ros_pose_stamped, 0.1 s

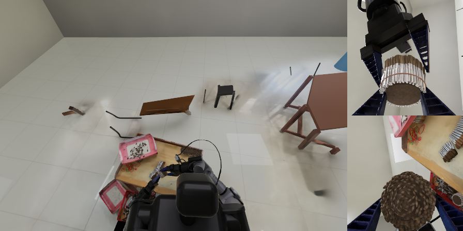R 295 150 215, 3 90 -42, -3 -42 -91, 80. L 288 165 208, 66 -66 35, 35 -14 -92, 48. Camera -45 49 1302, 63 3 -77, 3 -100 -1
right_pose: {position: {x: 0.2955, y: 0.1501, z: 0.2148}, orientation: {x: -0.844, y: 0.023, z: -0.006, w: 0.536}}
right_gripper: {position: 0.0798}
left_pose: {position: {x: 0.2876, y: 0.1650, z: 0.2084}, orientation: {x: -0.177, y: 0.541, z: -0.734, w: 0.371}}
left_gripper: {position: 0.0477}

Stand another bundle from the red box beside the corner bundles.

right_pose: {position: {x: 0.2961, y: 0.1511, z: 0.2149}, orientation: {x: -0.846, y: 0.023, z: -0.007, w: 0.533}}
right_gripper: {position: 0.0398}
left_pose: {position: {x: 0.2875, y: 0.1649, z: 0.2084}, orientation: {x: -0.177, y: 0.541, z: -0.734, w: 0.371}}
left_gripper: {position: 0.0035}
